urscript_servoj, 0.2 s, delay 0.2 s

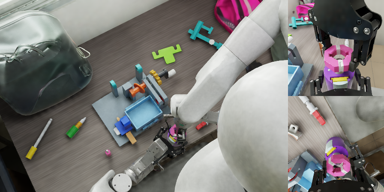R joints 80 19 -121 -112 -52 -42 50, 216 -31 106, -2 1 -100, -87 49 2, 49. L joints -20 39 91 -76 -27 -34 -8, 215 -24 42, 21 -94 -28, -97 -22 0, 69. Camera 52 198 1220, 27 -16 -95, -51 -86 0
servoj([1.3993, 0.3284, -2.1126, -1.9589, -0.9112, -0.7343, 0.8738]) # right
rq_move(79) # right
servoj([-0.3473, 0.6894, 1.5917, -1.3306, -0.4798, -0.5949, -0.1459]) # left
rq_move(4) # left

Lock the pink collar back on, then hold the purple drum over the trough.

rq_move(234) # right
servoj([-0.3472, 0.6847, 1.5909, -1.3217, -0.4743, -0.6003, -0.1449]) # left
rq_move(187) # left
